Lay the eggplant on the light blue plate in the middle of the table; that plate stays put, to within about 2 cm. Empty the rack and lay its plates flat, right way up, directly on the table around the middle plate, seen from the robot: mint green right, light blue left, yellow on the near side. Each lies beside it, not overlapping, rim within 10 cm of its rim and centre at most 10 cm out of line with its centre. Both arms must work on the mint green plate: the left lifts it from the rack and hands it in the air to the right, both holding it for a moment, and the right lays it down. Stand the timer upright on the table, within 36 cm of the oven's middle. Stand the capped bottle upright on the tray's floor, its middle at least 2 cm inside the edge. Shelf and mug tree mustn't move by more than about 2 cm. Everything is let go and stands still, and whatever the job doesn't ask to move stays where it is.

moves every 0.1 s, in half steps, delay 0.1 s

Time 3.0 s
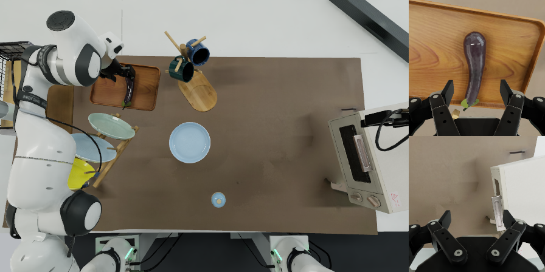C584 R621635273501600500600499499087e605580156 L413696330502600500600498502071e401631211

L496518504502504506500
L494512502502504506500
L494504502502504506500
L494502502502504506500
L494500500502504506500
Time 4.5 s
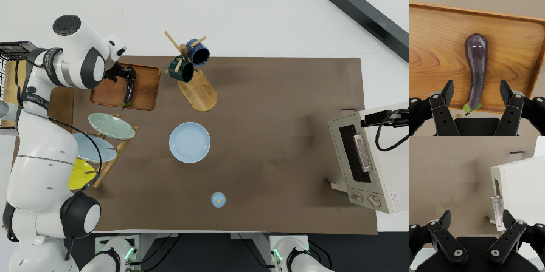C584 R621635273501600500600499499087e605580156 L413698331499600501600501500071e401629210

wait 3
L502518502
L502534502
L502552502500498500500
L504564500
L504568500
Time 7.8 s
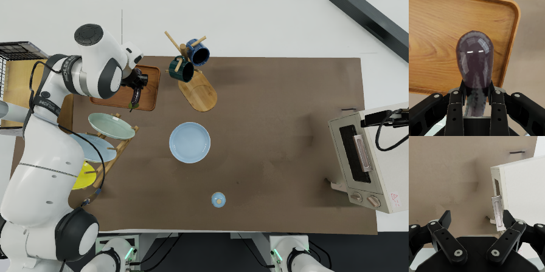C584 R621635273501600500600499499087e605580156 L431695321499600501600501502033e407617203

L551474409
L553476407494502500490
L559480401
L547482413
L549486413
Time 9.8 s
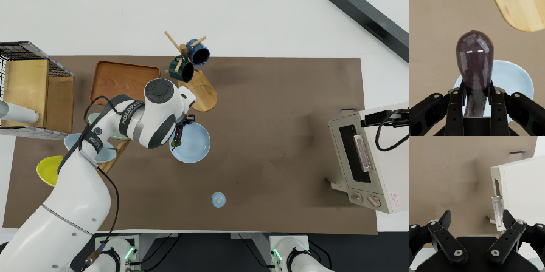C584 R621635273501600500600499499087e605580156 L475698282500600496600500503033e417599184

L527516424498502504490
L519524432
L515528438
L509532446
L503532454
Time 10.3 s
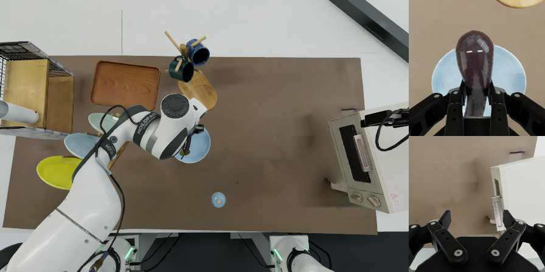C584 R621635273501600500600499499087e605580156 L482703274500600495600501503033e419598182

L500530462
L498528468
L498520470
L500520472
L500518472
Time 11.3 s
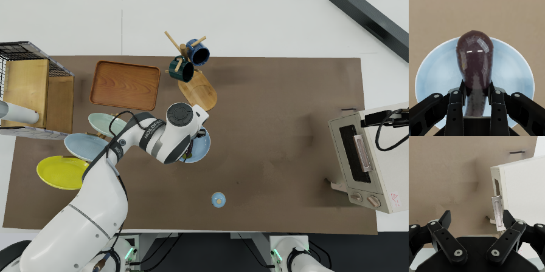C584 R621635273501600500600499499087e605580156 L484711271499600495600501503033e420599182

L498508474
L498508474
L498508474
L498508474
L498508474
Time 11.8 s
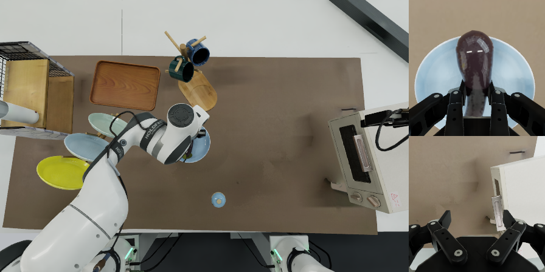C584 R621635273501600500600499499087e605580156 L484711271499600496600502503033e420599182

L498506476
L498506478
L496500484
L494496492
L494492496
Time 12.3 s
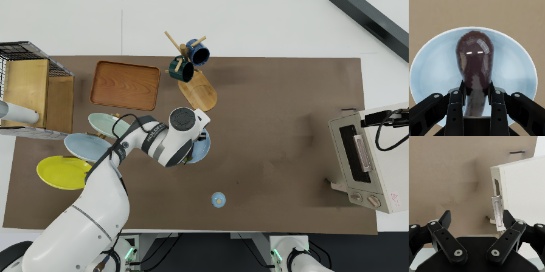C584 R621635273501600500600499499087e605580156 L484713268498600495600502501033e420599182

L494488500
L494488502
L496488504
L496490504
L498494502
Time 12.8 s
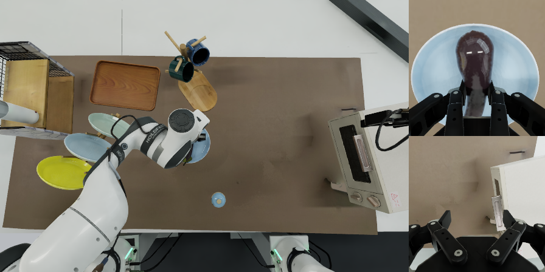C584 R621635273501600500600499499087e605580156 L484712268498600495600502502033e420598181

hold
hold
hold
hold
L500500498496500500523
L502502500498500500523
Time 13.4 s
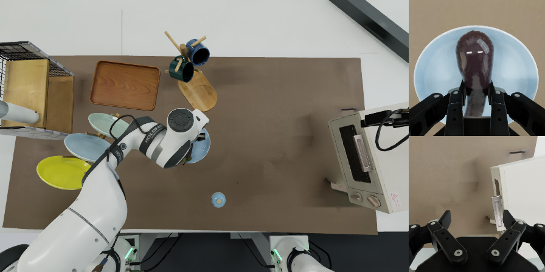C584 R621635273501600500600499499087e605580156 L483712268498600495600502502033e420598181

L502500500498500498523
L504500502498500498518
R480510486500496500500 L504476504498500498505
R460520474500494500500 L504450504
R438532459500490500500 L494426504500500498500
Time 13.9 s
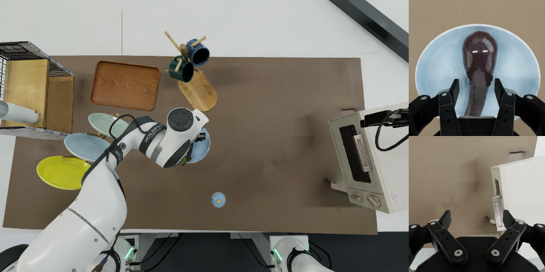C584 R620636273501600499600499500087e604580155 L483710268498600494600502502056e419597180

R423536445502488500500 L482412504502500498500
R417536435504488500500 L472410502504500498500
R439522441504492500500 L476434498
R441522439506492498500 L460448498504502498500
R441526437506492498500 L444460497506502500500
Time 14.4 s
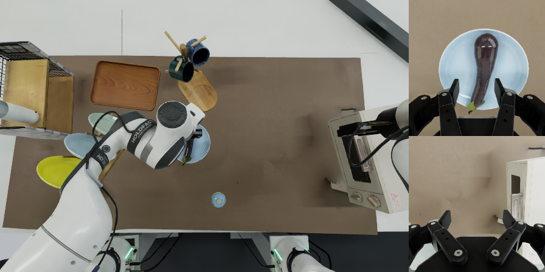C584 R607643266500600497600501508087e604579149 L479695269498600497600502505056e416593175

R433534435506490498500 L428462495508502500500
R445528443504492498500 L436470493508502500500
R443528443504492498500 L430466495510502500506
R441528441506492498500 L428464497512502500506
R433534437506492498500 L420460499514502500506
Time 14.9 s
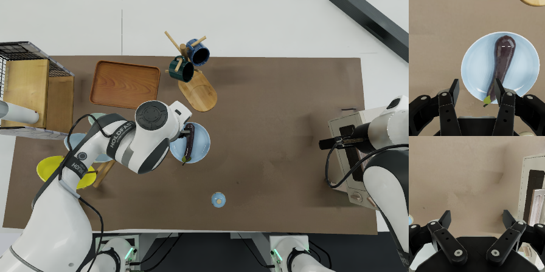C584 R596649259499600497599501515087e603578141 L467688269497600500600503507061e411588168

R443526445506494498500 L436468499512502500500
R441528443506494498500 L432466499514502502500
R439528441506492498500 L430464499514502502500
R433534437506490500500 L420462503516502502500
R445526447506492500500 L432468503514504504500
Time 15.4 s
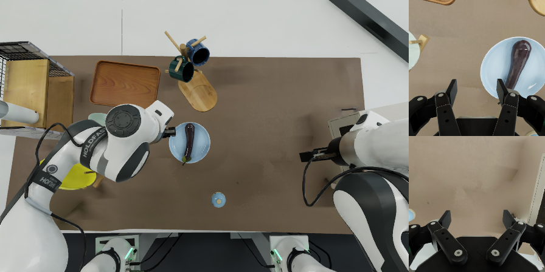C584 R584655251501600497598500521087e603578135 L455680270498600506599502510062e406584160

R443528445506494500500 L428466503514504504505
R439530443506494502500 L424464503516504504505
R429534439506492502500 L416460505516502506505
R441528447504494502500 L430468505514502506500
R439528445504494504500 L428466503514504506500
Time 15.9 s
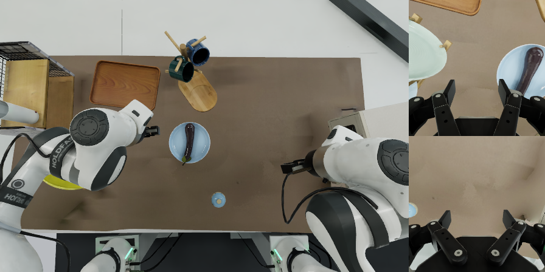C584 R575661244502600498596498527087e604579131 L443674270497599511599502513067e403582153

R435530443504492504500 L426464505516504506500
R427534439504492506500 L416462505516504506500
R439526445504494504500 L430468505514504504500
R439528445506494504500 L428466503514504504505
R437528443506494504500 L426464503516504506505
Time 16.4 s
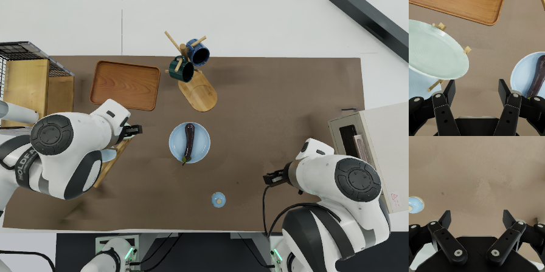C584 R562668236503600498594498534087e604579128 L429666271496598517599502515067e399580145

R429534437504492506500 L418460505516502506505
R443526445504494504500 L432468503514504506500
R443528447504494504500 L428466503514504506500
R441530445504494504500 L426464505516504506500
R431534441504492506500 L416460505516502508500
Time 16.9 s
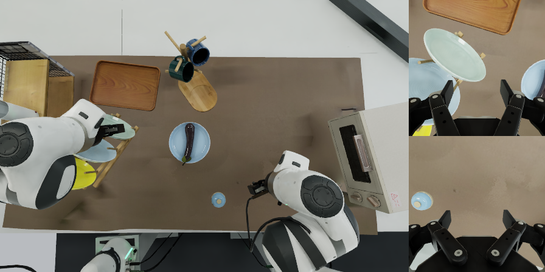C584 R551674229502600498591499540087e603579127 L417659271494597523598502518072e397580139

R445528449504494504500 L432466503514502506500
R443528449504494504500 L430466503514504506505
R439532447504494504500 L426464505516504508505
R431536443504492504500 L416460505516502508505
R443532453502494504500 L432468503514504508500
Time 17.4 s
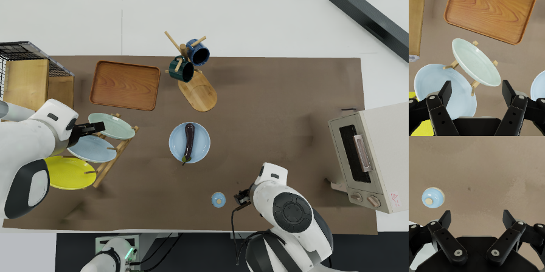C584 R540681220502600499588499547087e603579126 L403653272493595529598501520077e395580133

R439536453502494504500 L430466503514504508500
R435540453500494504500 L426464503514504508500
R427546449500492504500 L418458505514502508500
R438540457500494504500 L432466503512502508500
R440542459500494504500 L428464505514502508505
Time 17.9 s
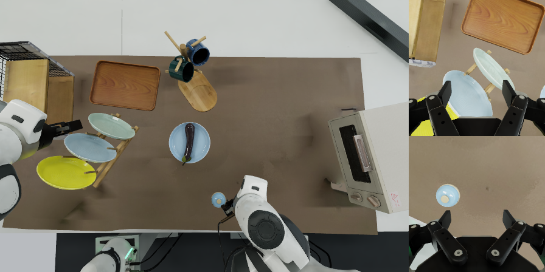C584 R529687212502600501585498552087e601579127 L390646272491593535597501523077e393580129

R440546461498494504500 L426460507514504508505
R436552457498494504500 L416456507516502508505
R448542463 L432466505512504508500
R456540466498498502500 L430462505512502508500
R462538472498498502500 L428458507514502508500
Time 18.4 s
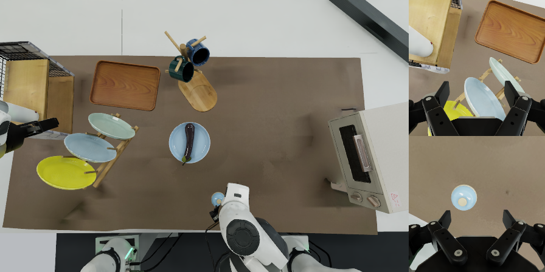C584 R520694206501600500582499557087e598579131 L377640272489591540597500525082e392580126

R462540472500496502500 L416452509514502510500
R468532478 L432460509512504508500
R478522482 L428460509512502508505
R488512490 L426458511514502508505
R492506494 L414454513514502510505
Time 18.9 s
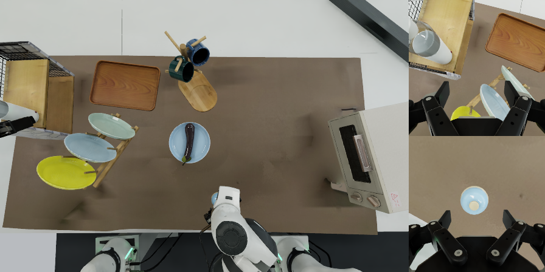C584 R516699204501600499581500559087e595579135 L364634273487588546596499527086e391580124

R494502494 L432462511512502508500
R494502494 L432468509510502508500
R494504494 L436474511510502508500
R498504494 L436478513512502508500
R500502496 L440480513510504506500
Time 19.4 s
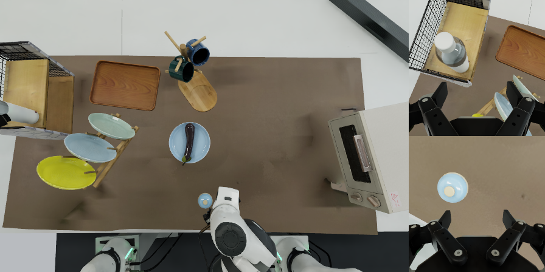C584 R515699203500600500581500558087e595579135 L351630273484585550595500530087e390581124

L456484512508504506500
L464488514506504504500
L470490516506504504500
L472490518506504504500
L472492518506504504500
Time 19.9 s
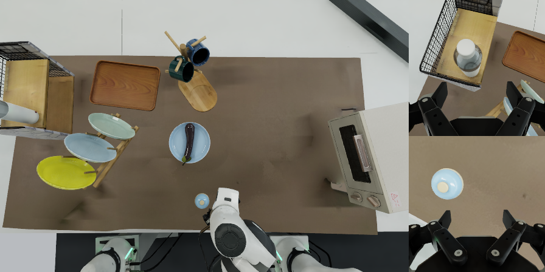C584 R515700203500600500581500558087e595579135 L344629272483583552595500531087e389581124

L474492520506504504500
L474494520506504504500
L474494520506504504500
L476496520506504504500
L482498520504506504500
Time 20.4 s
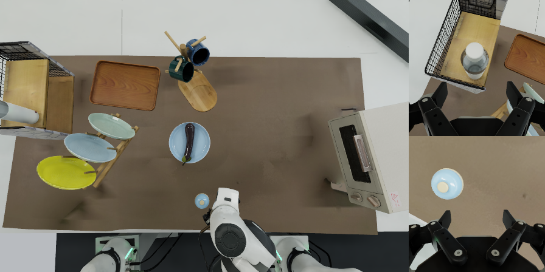C584 R515700203500600500581500558087e595579135 L341628272483582554595499531087e389581123

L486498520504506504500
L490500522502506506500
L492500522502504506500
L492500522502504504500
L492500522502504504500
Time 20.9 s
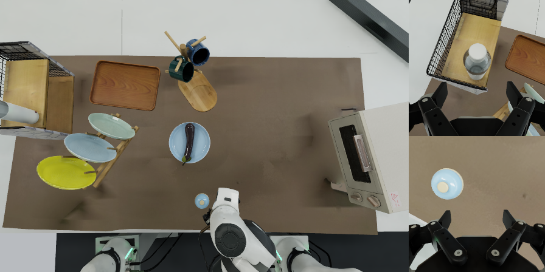C584 R515700203500600500581500558087e595579135 L340628272483582555595499531087e388581124

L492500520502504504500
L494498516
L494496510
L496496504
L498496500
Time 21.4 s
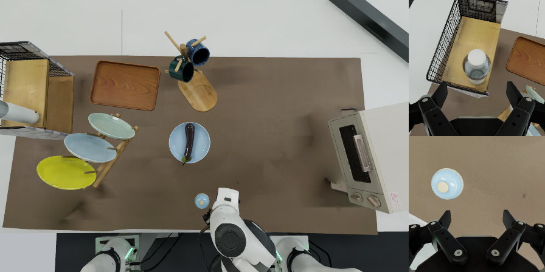C584 R515700203500600500581500558087e595579135 L339628275482581556596501529087e388580126

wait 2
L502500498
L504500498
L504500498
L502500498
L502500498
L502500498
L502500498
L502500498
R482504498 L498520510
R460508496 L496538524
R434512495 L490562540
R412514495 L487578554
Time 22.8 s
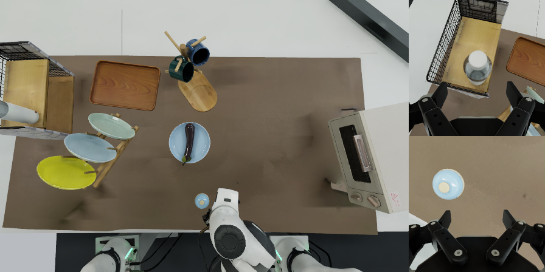C584 R513699202500600502581499558087e594579136 L338630276483581555596500529087e388580129

R398526495 L485586562
R394538497 L485584562
R414560501492500500500 L489570552
R434576503492500500500 L490554542
R454586505492500500500 L494528528
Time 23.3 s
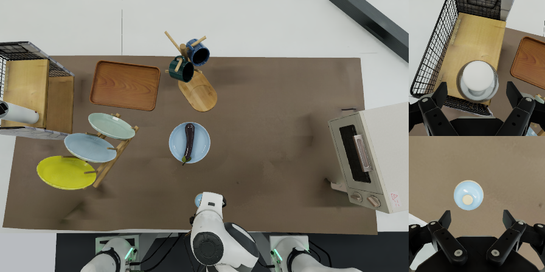C584 R502702201500600503581498558087e589580142 L336644285483582555596500529087e388580138

R466588504494500500500 L496510518
R472576502 L496500512
R476564500 L498496508
R478546500 L498498508
R480530502 L500500508
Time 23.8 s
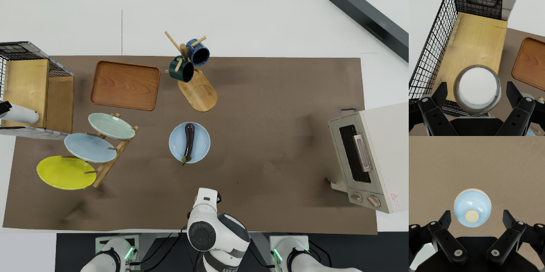C584 R499714201501600501581499558087e583582151 L336646287483582555596501529087e388580142

R482522502 L500502506
R482516502 L500502504
R482516502 L498502502
R484516502
R484516502496500502460 L498502502500500500460
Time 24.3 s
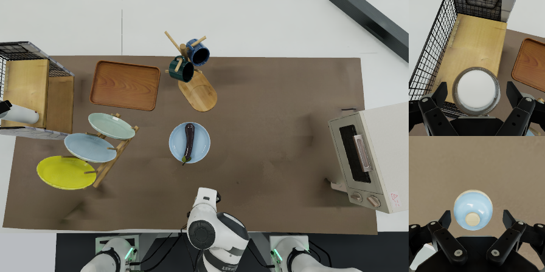C584 R499715201501600501581499558087e582582152 L336646288483581556596501529087e388580142

R486514502496500502460 L500500502500500500460
R488510502498500500460 L500500500500500500460
R494504502498500500460 L500500500500500500460
R498502500500500500460 L500500500500500500460
R500502500500500500460 L500500500500500500460
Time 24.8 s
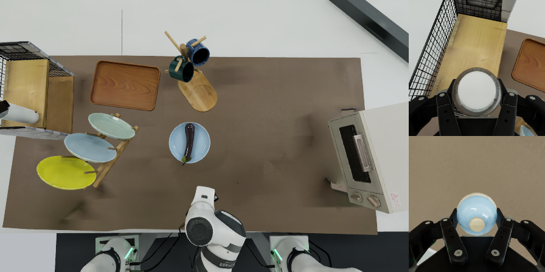C584 R497716201500600500581500558064e581583154 L336646288483581556596501529060e388580142

R500478500500500500460 L504478506500500500460
R500452500 L506454512
R518430506 L530442518
R542412508498498500490 L554440519
R558406507 L566448519498500500490
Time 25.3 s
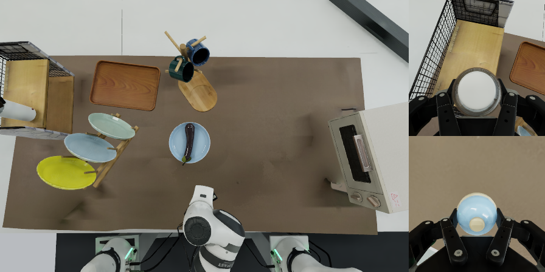C584 R496712203500600500582500558064e582582153 L338640291483580557596501527060e388580143

R582420511500494500490 L578468515498500500490
R600438513502494500490 L580484511
R616460511502494500490 L584496507496498502490
R602474503 L562500499
R604478503 L558508507496498502490
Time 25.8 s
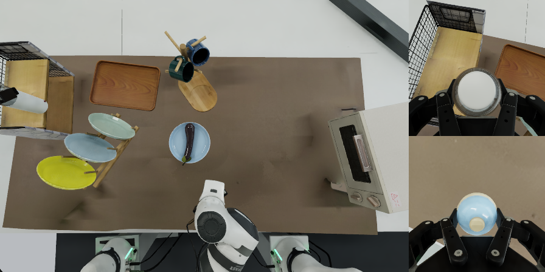C584 R508704209501600500580499560064e589580146 L354637296486580558597500524060e390580144

R606476503500496502490 L556518517
R614476509500494504490 L562526527496498502490
R598474503500496504490 L550522525
R600476503502496504490 L546522537
R600476501502494504490 L543522546500498504490
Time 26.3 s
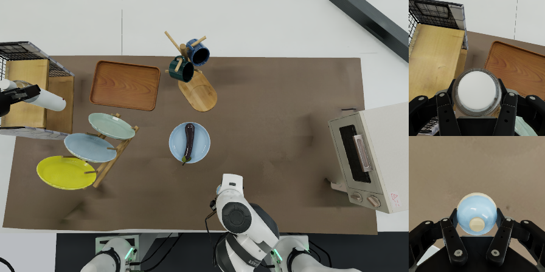C584 R523704214502600500579499561064e594579141 L366641300488582556598499522060e392581147

R610478503500494504490 L547524555
R592478499 L537518546
R594480499 L539522550502496504490
R596480499502496504490 L541524552502498504490
R606482501502494504490 L549528557
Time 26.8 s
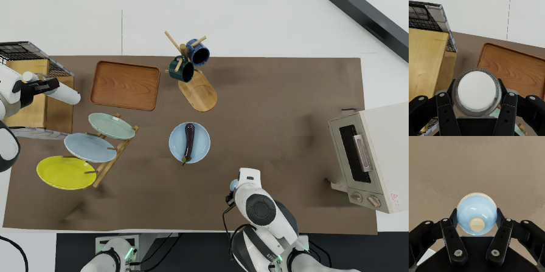C584 R536703218502600499578499563064e598578137 L374647308489582556598500520060e393582155

R590482497502494504490 L537520546
R592482499502494504490 L539522550502496502490
R596482501502494502490 L539524552502498502490
R606484505504494502490 L545530556
R590484499504494502490 L537524546
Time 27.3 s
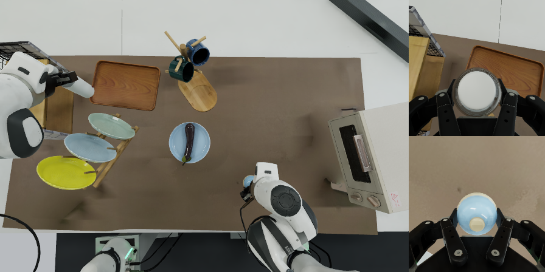C584 R551703224500600498577501564064e601578134 L384654318490582557598500517060e396585164

R592484499504494500490 L539526550502498502490
R596486499504492500490 L541528554
R604486503504492500490 L547532557
R588486497504492502490 L537524548
R588486499504492502490 L537526552502498502490
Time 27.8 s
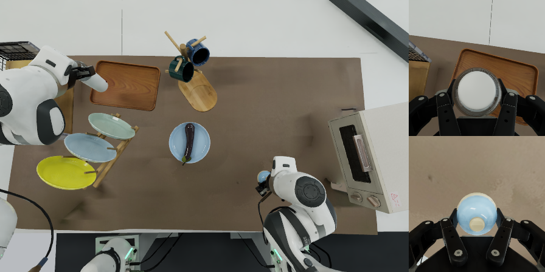C584 R565704228501600498575501566064e603578134 L393660325491582557599500516060e399589172

R590486499506492502490 L537528554
R598488503506492502490 L543532560502498502490
R580488497506494502490 L533526548
R582490497504492502490 L533532550
R582494499504492502490 L531536548502498502490
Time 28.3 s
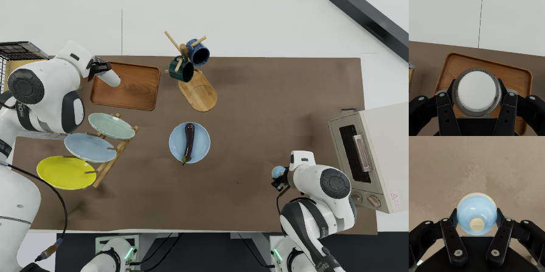C584 R580704232501600498574501567064e605579134 L402667334492582557599500513060e402594181

R586498501504492502490 L531538548
R566498497504494502490 L520526538
R552512495504492502490 L510528530
R538522492504492502490 L500528520
R534530492502492500490 L494528514502496500490
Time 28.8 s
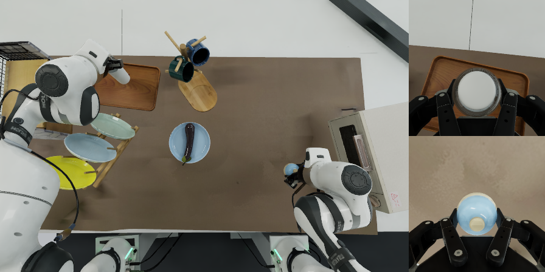C584 R592705236500600500573500569064e606579135 L409676340493582557599501511060e405600188

R532530492502494500490 L494526510
R524522490 L492514508
R520518490 L492510506
R516514488500494502490 L490508504
R516514488502494502490 L490508504
